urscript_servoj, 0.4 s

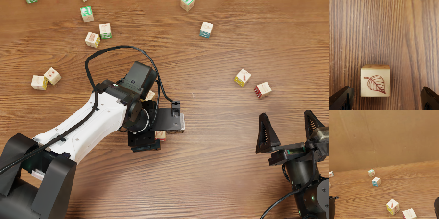R joints 2 0 2 -2 -6 13, 244 -226 205, 99 14 1, 14 -97 -20, 98. L joints -28 101 61 -42 20 58, 258 46 48, -6 -36 -93, -100 -2 7, 61. Camera 28 30 890, 33 -1 -94, -3 -100 0
servoj([0.0314, 0.0013, 0.0267, -0.0301, -0.1111, 0.2206]) # right
rq_move(0) # right
servoj([-0.4918, 1.7676, 1.0572, -0.7357, 0.3407, 1.0101]) # left
rq_move(95) # left

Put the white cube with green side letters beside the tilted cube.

servoj([-0.3010, 1.6752, 1.1078, -0.8534, 0.3106, 0.9547]) # left
rq_move(93) # left
